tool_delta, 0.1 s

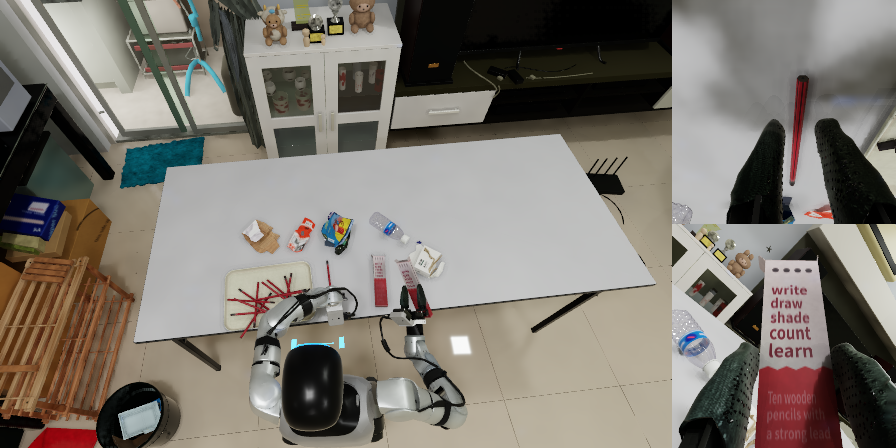R 226 1011 420, 0 -30 95, 69 -69 -21, 42. L -19 1151 447, 0 93 36, -99 5 -11, 18. Camera 1185, 0 84 54, 100 0 0

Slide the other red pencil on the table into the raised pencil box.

R500500500500500500458 L498500521500499500499
